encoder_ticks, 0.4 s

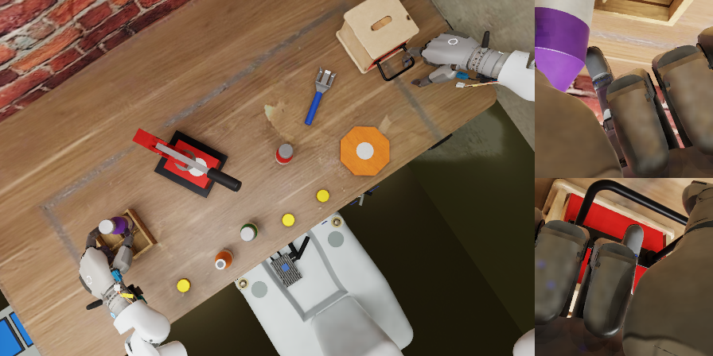R joints -46 -67 -11 -52 -18 43 23, 524 -527 70, 3 17 -98, -98 19 0, 39, tips -68 -138 233, -66 -187 234, -33 -144 134, -12 -146 130, 7 -153 122. L joints 59 56 18 -115 3 45 13, 595 337 82, 43 -36 -83, 65 76 1, 37, tips -56 141 219, -57 190 220, -24 149 122, -4 151 119, 16 156 110. Camera 450 -7 979, 6 -5 -100, -55 -83 1
1527,1284,1921,1451,1838,2543,2312,39,-68,-138,233,-66,-187,234,-33,-144,134,-12,-146,130,7,-153,122,2715,2684,2254,745,2077,2555,2200,37,-56,141,219,-57,190,220,-24,149,122,-4,151,119,16,156,110

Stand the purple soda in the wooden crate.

1527,1284,1921,1451,1838,2543,2312,38,-68,-138,233,-66,-187,234,-33,-144,134,-12,-146,130,7,-153,122,2717,2677,2262,762,2080,2540,2209,1,-56,141,219,-57,190,220,-24,149,122,-4,151,119,16,156,110
